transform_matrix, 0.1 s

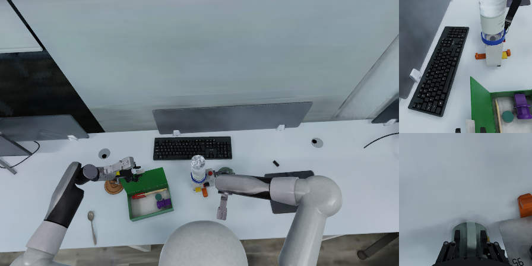R 419 -121 56, 24 -5 -97, 21 98 0, 33. L 472 286 196, 30 -59 -75, -95 -23 -20, 32. Camera 55 -5 1252, 50 0 -87, -4 -100 -2
right matrix: -0.948 0.215 0.236 0.419 0.208 0.977 -0.053 -0.121 -0.242 -0.001 -0.970 0.056; gripper: 0.033
left matrix: 0.052 -0.952 0.301 0.472 -0.775 -0.229 -0.589 0.286 0.630 -0.202 -0.750 0.196; gripper: 0.032

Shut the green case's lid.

right matrix: -0.946 0.215 0.244 0.412 0.211 0.977 -0.045 -0.119 -0.248 0.009 -0.969 0.084; gripper: 0.034
left matrix: -0.001 -0.931 0.366 0.450 -0.788 -0.224 -0.573 0.276 0.615 -0.289 -0.733 0.194
